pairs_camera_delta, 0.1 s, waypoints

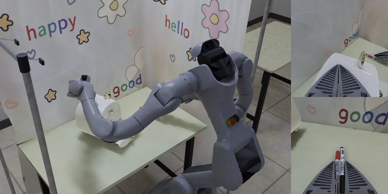R 25 91 2183, -64 31 70, 54 -48 70, 28. L -310 -2 1916, 9 12 99, 99 7 -10, 0. Camera 1332, 0 -83 -56

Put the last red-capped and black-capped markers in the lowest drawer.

R: position x=+2 y=-17 z=-12 rotation rx=+0.5 ry=-0.2 rz=-0.1 grip=-28 | L: position x=+0 y=-1 z=+0 rotation rx=+0.2 ry=+0.1 rz=-0.1
